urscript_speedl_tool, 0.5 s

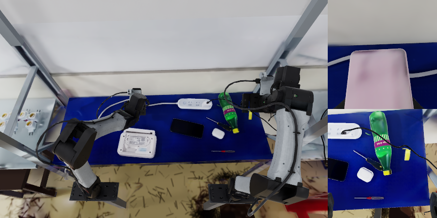R 342 653 404, 0 88 48, 100 2 -2, 98. L -153 875 553, -4 63 78, 100 4 2, 34. Camera 972, -1 86 51, 100 1 0

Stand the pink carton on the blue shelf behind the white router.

speedl(in_tool([0.000, 0.000, 0.000, 0.00, 0.00, 0.00]), a=5) # right
rq_move(0) # right
speedl(in_tool([0.001, -0.001, -0.001, 0.00, 0.00, 0.00]), a=5) # left
rq_move(184) # left
